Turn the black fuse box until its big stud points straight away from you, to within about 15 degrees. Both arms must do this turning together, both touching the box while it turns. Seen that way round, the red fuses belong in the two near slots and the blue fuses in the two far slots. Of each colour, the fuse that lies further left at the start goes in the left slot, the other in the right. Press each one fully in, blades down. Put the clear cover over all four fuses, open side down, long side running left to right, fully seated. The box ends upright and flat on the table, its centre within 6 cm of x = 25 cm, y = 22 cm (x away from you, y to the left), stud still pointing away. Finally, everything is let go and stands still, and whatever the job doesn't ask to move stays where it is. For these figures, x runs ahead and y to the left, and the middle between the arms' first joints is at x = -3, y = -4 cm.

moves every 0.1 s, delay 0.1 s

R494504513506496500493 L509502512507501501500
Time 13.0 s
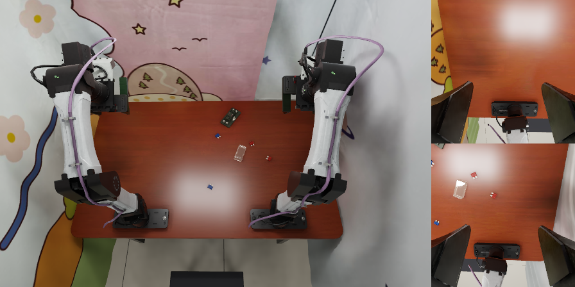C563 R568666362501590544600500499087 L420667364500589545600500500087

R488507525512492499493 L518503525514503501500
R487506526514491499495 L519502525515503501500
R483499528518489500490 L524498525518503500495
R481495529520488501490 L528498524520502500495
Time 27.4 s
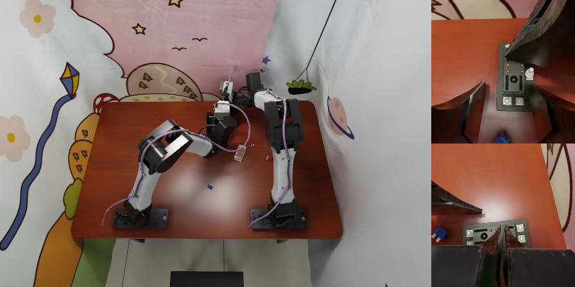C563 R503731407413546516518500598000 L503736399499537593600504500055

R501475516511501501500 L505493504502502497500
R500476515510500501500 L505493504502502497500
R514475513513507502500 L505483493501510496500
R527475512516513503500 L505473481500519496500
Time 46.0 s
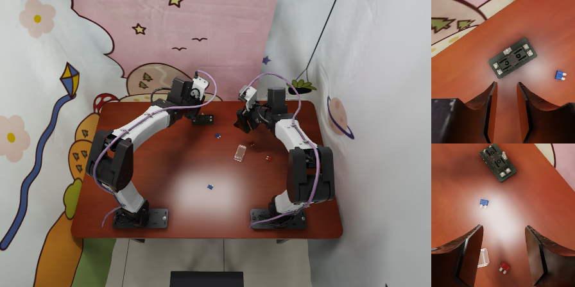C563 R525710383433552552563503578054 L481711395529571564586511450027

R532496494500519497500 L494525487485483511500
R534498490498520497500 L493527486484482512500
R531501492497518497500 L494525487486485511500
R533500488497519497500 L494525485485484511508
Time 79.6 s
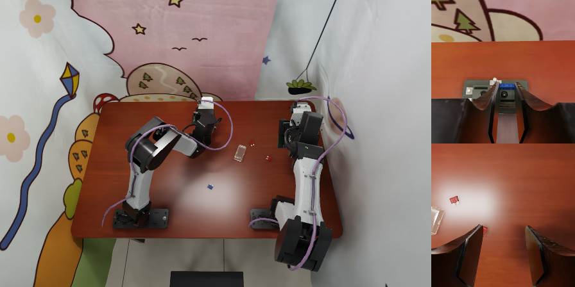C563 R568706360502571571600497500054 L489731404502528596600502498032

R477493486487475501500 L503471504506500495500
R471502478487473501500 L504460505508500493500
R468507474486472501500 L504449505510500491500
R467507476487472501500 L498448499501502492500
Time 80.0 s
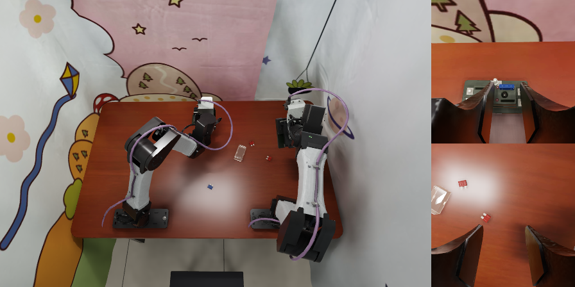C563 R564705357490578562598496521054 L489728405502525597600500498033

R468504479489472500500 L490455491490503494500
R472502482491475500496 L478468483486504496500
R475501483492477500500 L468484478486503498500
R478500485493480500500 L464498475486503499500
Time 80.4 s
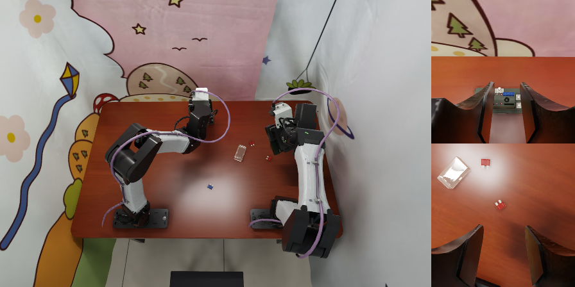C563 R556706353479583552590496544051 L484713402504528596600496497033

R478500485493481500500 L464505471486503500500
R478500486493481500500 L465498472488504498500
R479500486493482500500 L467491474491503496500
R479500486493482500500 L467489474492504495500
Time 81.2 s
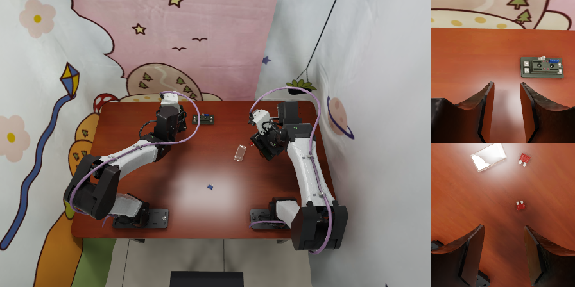C563 R545708349469588536569495572051 L460711387505544590600494498033

R484501485494484497500 L471496471491506498500
R485501485493484496495 L471496470491507497500
R485501485493483495495 L472497469491508497500
R487501486494485495500 L475498470492508497500
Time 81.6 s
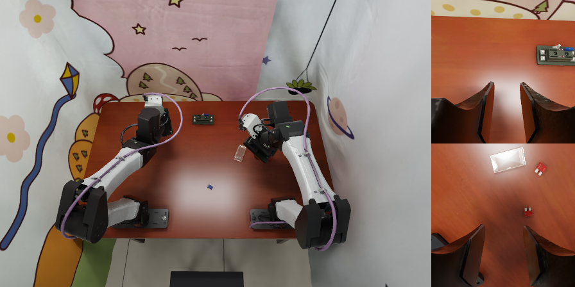C563 R539709347466590528556495583046 L448708380506548588600492498033

R487502485494484495500 L475498469493509497500
R487502485494484494500 L475499468493509497500
R488502486494485494500 L477499470493509497500
R488502486494485494500 L478498471494508497500
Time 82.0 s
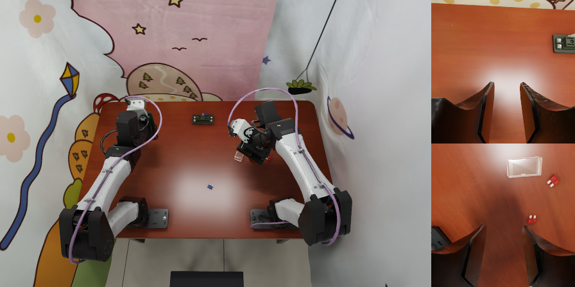C563 R533710345467592521541494591046 L435707373506551586600491498033

R489502486495486494500 L478499471494507498500
R488502485495485494500 L474496471495506498500
R494501488495489495500 L487494479497506498500
R494501489495490495500 L486491484497505500500
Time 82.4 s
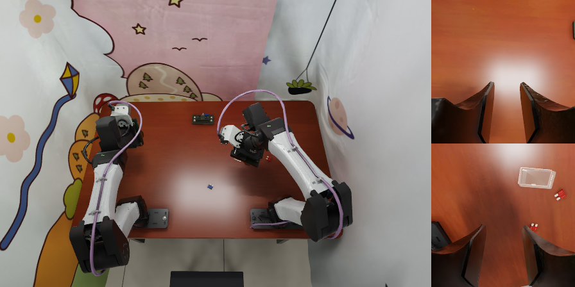C563 R528711342468593515527494596046 L423709366504557582600491502033

R494501488495489494500 L482486489499503502500
R490502486495487493500 L468480490500498504500
R493502487495489494500 L474479494501499503500
R491503486496486493500 L489487497496504504500
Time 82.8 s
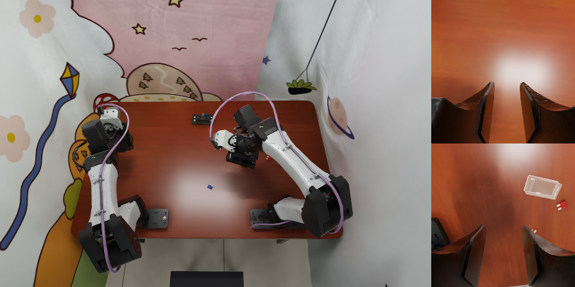C563 R524712341470595511515493599046 L413708363497559580600496506033

R488504485496483492500 L502495500491508505500
R483505483496479490500 L506496500492508503500
R483506483496478489500 L505493499496505502500
R484506483497478489500 L502490497
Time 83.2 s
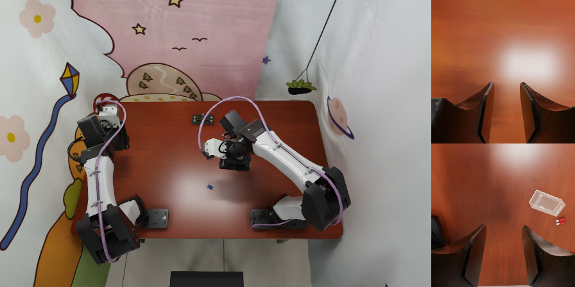C563 R517714337474597505495493600046 L413709363500566575600500501033

R485506483498478489500 L502488498
R485506484499477489500 L503487499
R485506485500477489500 L503487500
R485507485500477488500 L502488500
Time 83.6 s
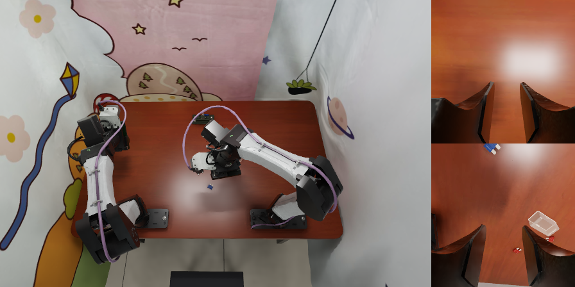C563 R509717333481598501470493595046 L413709362500567574600500500033

R485507486501478488500 L503491500
R485507487502478489500 L503494499
R485506488502477489500 L502497500
R483506490504477490500 L502498501
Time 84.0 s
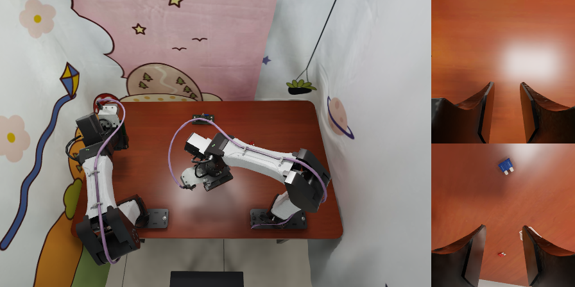C563 R501719328489599501448493585046 L413707362499566575600501500033

R481506491505477490500 L502499501
R481510492506478491500 L502499501
R480512494507478492500
R483516497508481492500
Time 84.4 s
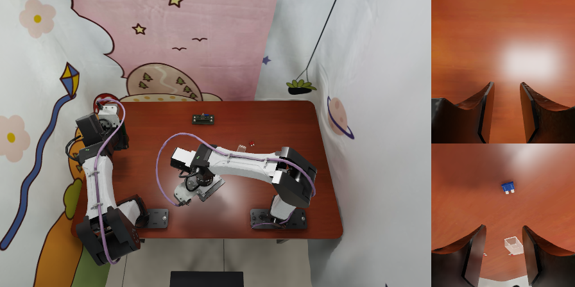C563 R494723323495600504429494570046 L413707362500566575600500500033

R486518499508483493500
R492520502508487493500
R497520503507490494500
R503519503506492493500
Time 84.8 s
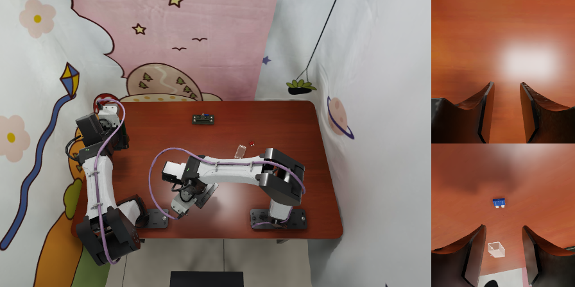C563 R488727322496599512419490558046 L414707362501566575600500499033

R509519500504494492500
R511517499502495491500
R513517497501496491500
R514516497500497491500
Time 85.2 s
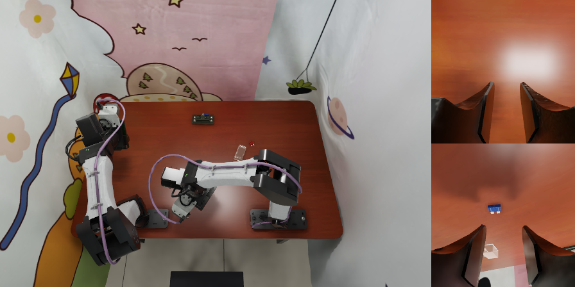C563 R487730323498599515416490554046 L414707362501566575600500499033

R515516496500497490500
R515516496500497490500
R514514496499497491500
R514511497499497492500
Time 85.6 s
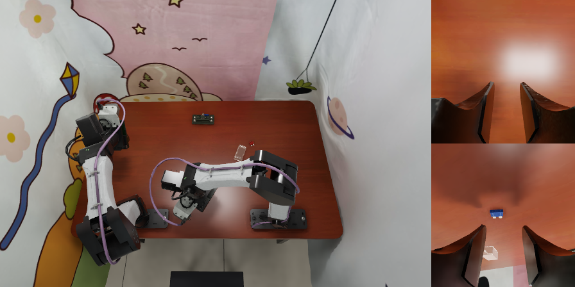C563 R488733322500599516415492552046 L414707362501566575600500499033

R513508498499498493500
R512508497499498493500
R513508497499499493500
R513507497499499493500
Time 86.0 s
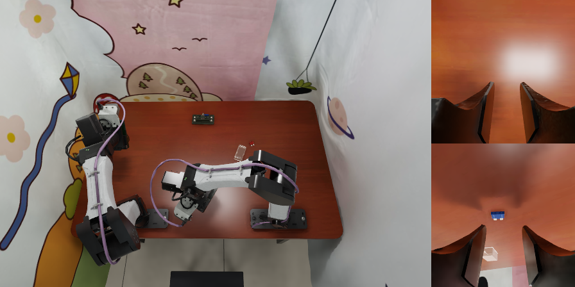C563 R489733322501599516415492551046 L414707362501566575600500499033

R512506498499499493500
R509504498500499494500
R508502499500499496500
R507500499500500496500
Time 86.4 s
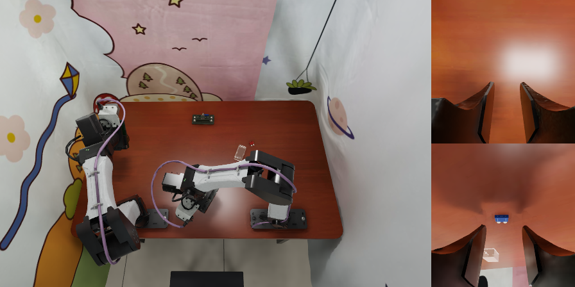C563 R490735321504599516414495550046 L414707362501566575600500499033

R507499499
R505499499
R502499500
hold
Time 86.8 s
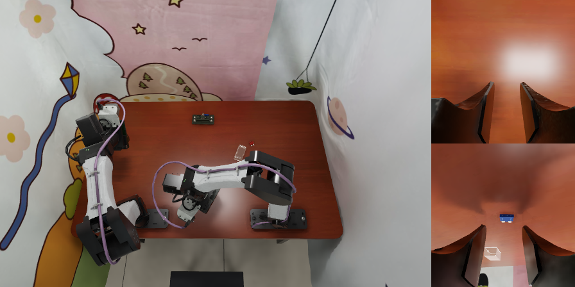C563 R492735321507599516414498550046 L414707362501566575600500499033

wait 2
R498499500
R498499500
R498499500
R498499500
R498499500
R498499500
R498499500
R498499500
R498499500
R498499500
R494503503500500503500
R491506504500500504500
R490506504500500504500
R490510504500500504500
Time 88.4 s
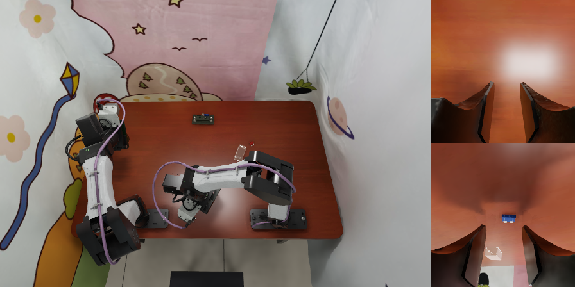C563 R492736321508599515414499550046 L414706362501566575600500499033

R491511504500500504500
R492512503500500504500
R496512503500500503500
R499513502500500501500
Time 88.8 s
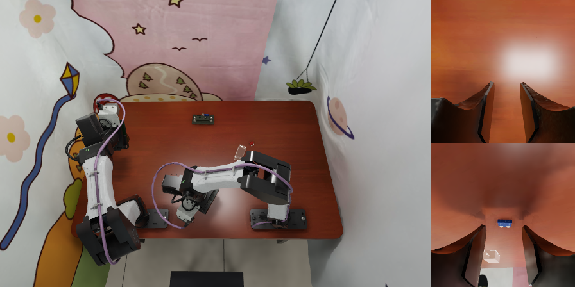C563 R490737321506599516414497550046 L414706362501566575600500499033

R502514501
R503513501
R503510501
R502508502
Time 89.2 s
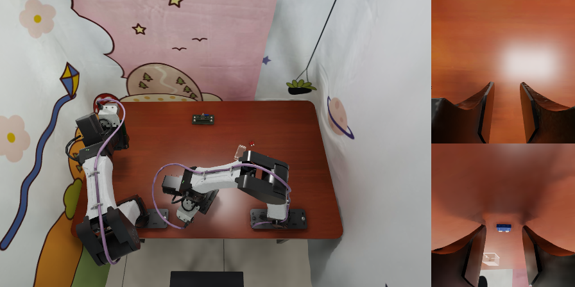C563 R490739321507599516414498550046 L414706362501566575600500499033

R502508502
R502508502
R502508501
R501506501
R499503501
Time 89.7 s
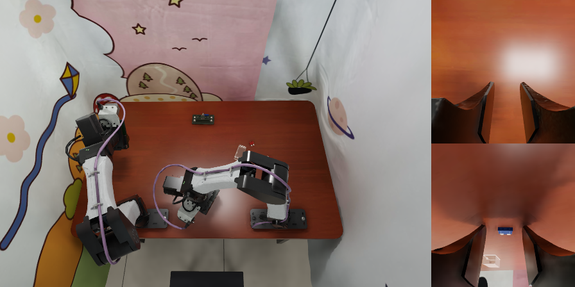C563 R491740321507599516414498550046 L414706362501566575600500499033

R499503500
R500503500
R500503500
R500503500
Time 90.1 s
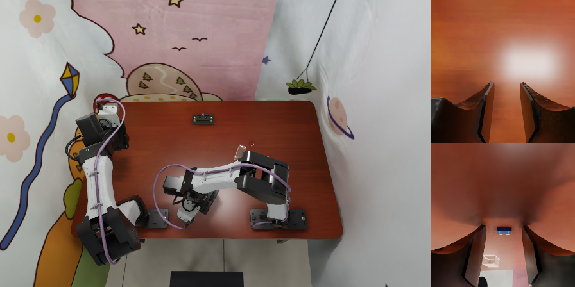C563 R491740322506598517414497550046 L414706362501566575600500499033

R501503499
R501503499
R501502499
R501502499
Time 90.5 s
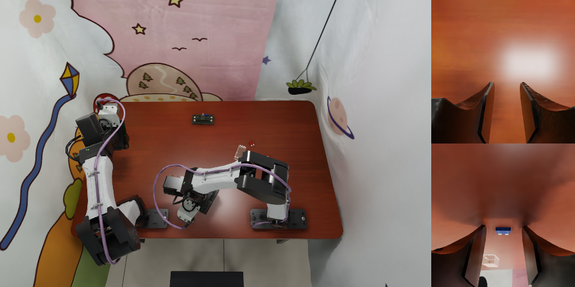C563 R491740322506598517414497550046 L414706362501566575600500499033

R501502499499500500460
R501502499499500500460
R502502498498500499471
R503502498498500499483
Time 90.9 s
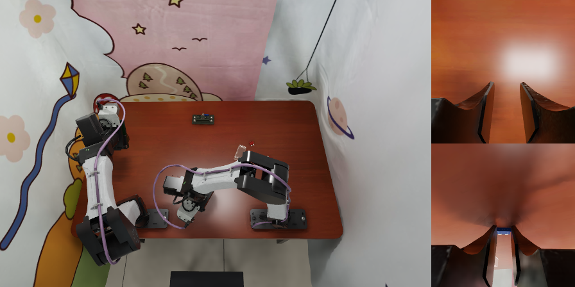C563 R490740322505598518414495550018 L414706362501566575600500499033

R503502498498500499483
R503502498498500499483
R507485494491504496490
R511468490484509494490
R506459495481515497490
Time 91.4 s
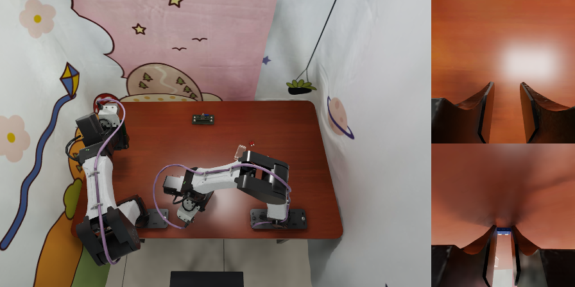C563 R491739322507599514415499552018 L414706362501566575600500499033

R500456501481518501490
R502466506483521503490
R504474508484522504490
R503480509486522504490
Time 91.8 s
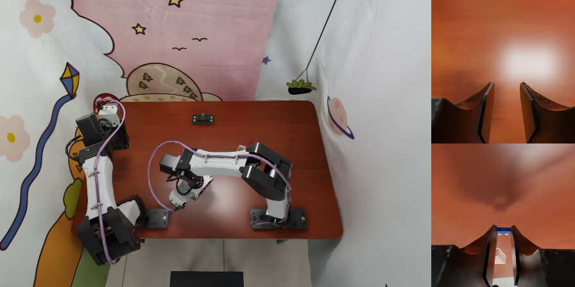C563 R489730328502600500427502568018 L414706362501566575600500499033

R500482511487522506490
R497484512488523507490
R496485514488523508490
R494485515489523509490
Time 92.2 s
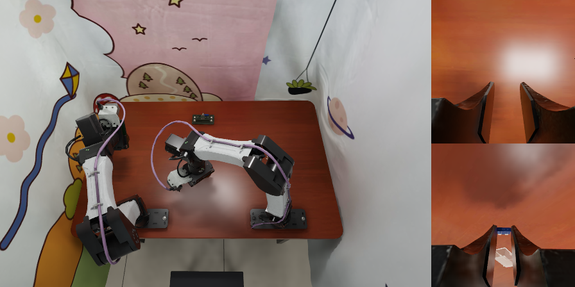C563 R489728335494600493444503583018 L414706362501566575600500499033

R492484516490523510490
R490483517492523511490
R488483519493523513490
R485483522494523514490
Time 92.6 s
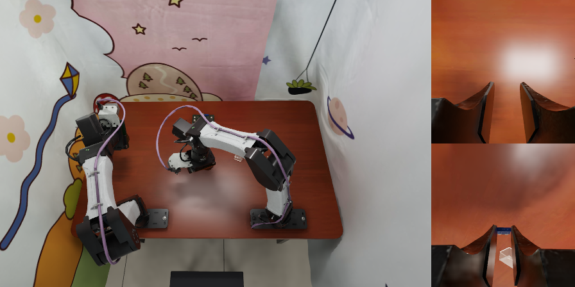C563 R491726342485598489464505593018 L414706362501566575600500499033

R483483525496524516490
R481482527497524517490
R481482528498524517490
R481481529500523517490
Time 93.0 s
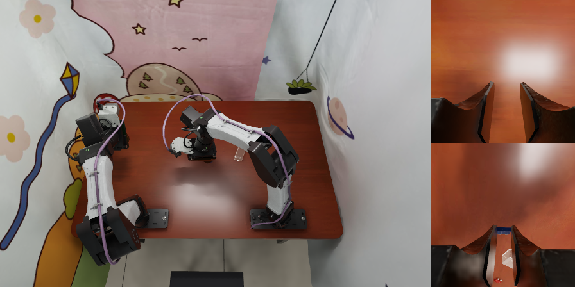C563 R490725349473596491486506599018 L414706362501566575600500499033

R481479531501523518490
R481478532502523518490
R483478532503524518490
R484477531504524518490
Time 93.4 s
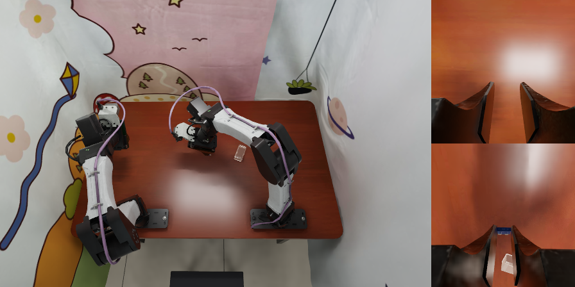C563 R489724358463593500509504599000 L414706362501566575600500499033

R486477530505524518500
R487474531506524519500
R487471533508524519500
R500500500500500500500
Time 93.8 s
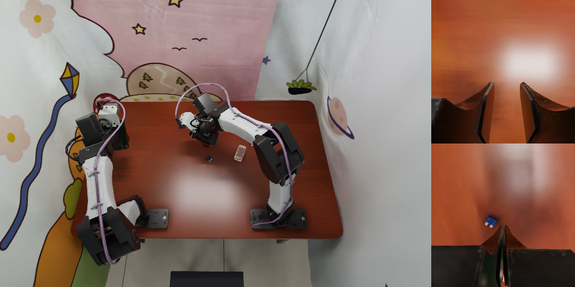C563 R488725365455589511532504595000 L414706362501566575600500499033

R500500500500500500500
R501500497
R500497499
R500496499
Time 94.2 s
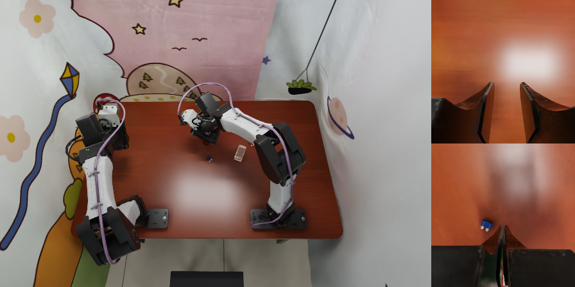C563 R489726365455589512533504594000 L414706362501566575600500499033

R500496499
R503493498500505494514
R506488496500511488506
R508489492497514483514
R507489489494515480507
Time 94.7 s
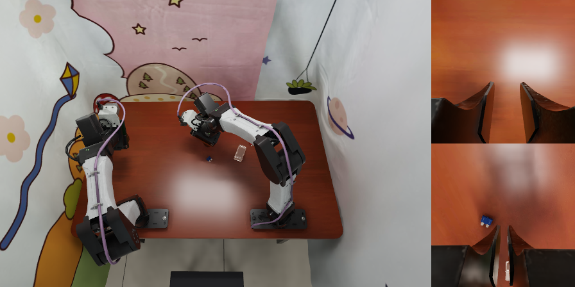C563 R491724364464592514538501592008 L414706362501566575600500499033

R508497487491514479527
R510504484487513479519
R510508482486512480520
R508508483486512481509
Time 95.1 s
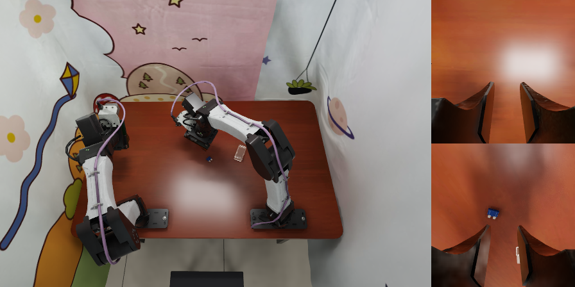C563 R491726361483598508548502587037 L414706362501566575600500499033

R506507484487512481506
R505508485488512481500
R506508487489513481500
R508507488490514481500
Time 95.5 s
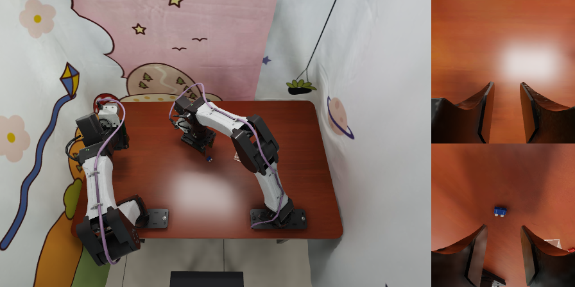C563 R491731358499600497558503582042 L414706362501566575600500499033

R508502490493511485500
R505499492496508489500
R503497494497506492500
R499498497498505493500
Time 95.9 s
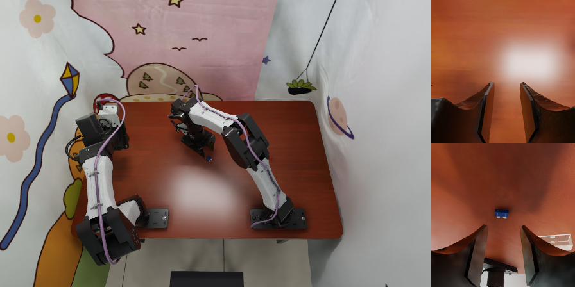C563 R492733357509599492565500576042 L414706362501566575600500499033

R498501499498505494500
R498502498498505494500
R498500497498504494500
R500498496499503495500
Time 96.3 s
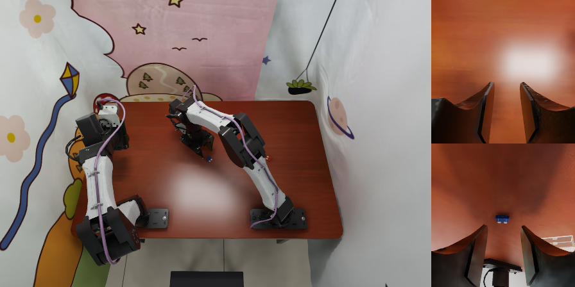C563 R490735358511599491568499573042 L414706362501566575600500499033

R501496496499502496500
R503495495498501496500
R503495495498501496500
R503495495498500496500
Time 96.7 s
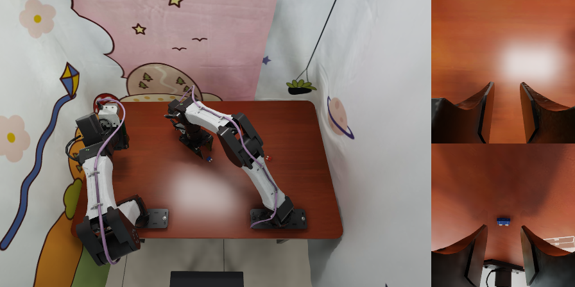C563 R490735358511599491569499573042 L414706362501566575600500499033

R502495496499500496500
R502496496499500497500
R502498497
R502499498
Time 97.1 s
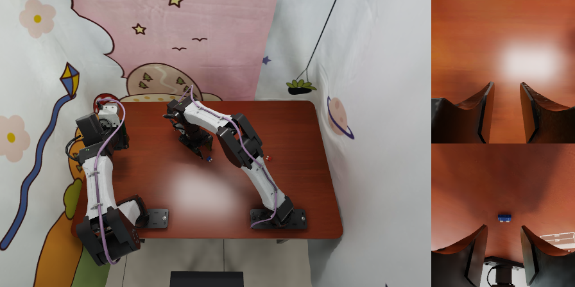C563 R490734357514599490569497573042 L414706362501566576600500499033

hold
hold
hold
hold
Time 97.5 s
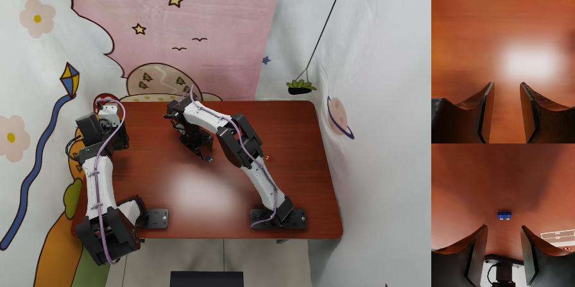C563 R491734357515598490569497572042 L414706362501566576600500499033

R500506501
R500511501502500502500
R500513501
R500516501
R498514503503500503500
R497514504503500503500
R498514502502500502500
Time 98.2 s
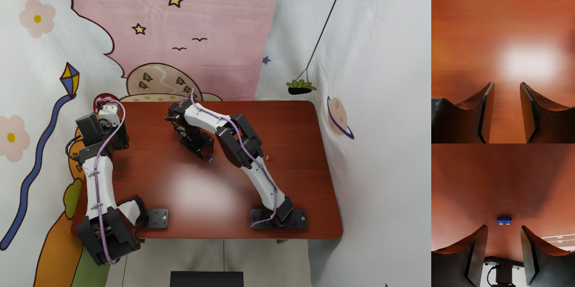C563 R492737356516598489569497572042 L414706362500566576600500499033

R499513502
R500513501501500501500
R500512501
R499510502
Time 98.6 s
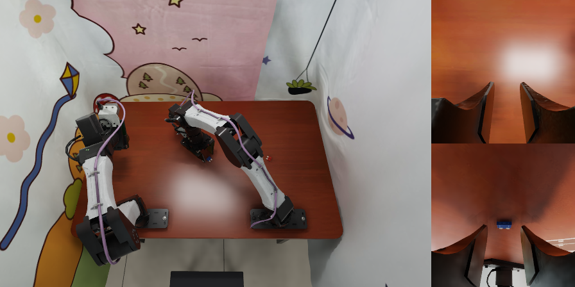C563 R492738356516598489569497572042 L414706362500566576600500499033

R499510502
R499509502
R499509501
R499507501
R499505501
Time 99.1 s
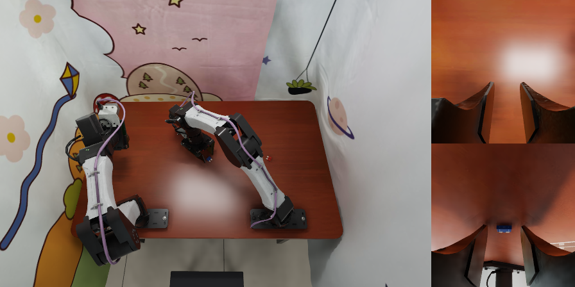C563 R492740356515598490569497572042 L414706362500566576600500499033

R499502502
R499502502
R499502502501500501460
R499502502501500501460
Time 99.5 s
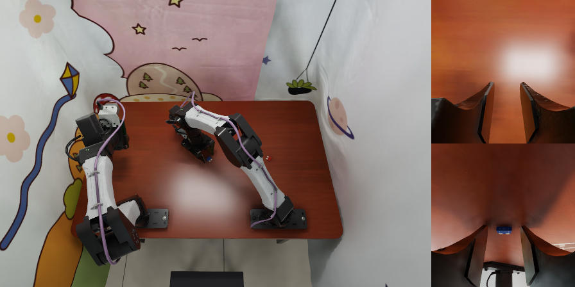C563 R492740356516598490569496572025 L414706362500566576600500499033

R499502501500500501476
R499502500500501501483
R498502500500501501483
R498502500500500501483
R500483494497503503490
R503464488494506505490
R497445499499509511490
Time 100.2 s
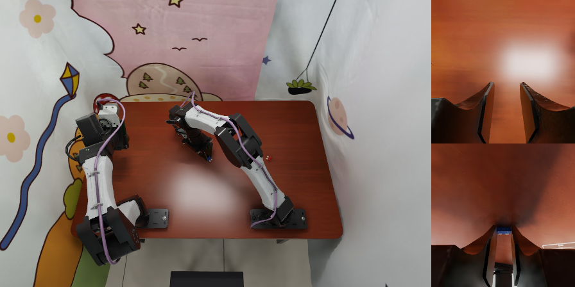C563 R492740356516598490569496572018 L414706362500566576600500499033

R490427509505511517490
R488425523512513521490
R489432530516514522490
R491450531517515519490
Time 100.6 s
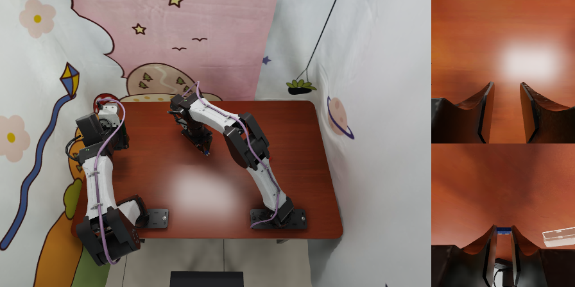C563 R490725360501600497576501564018 L414706362500566576600500499033

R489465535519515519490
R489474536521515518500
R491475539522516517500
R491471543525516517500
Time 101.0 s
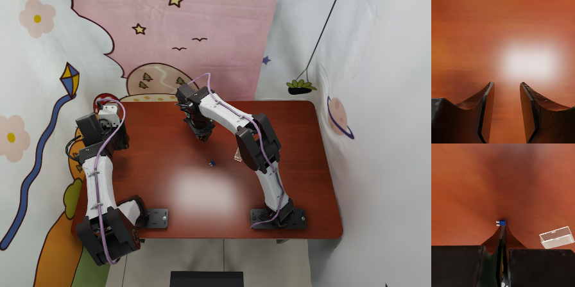C563 R489722366490599511584503554000 L414706362500566576600500499033

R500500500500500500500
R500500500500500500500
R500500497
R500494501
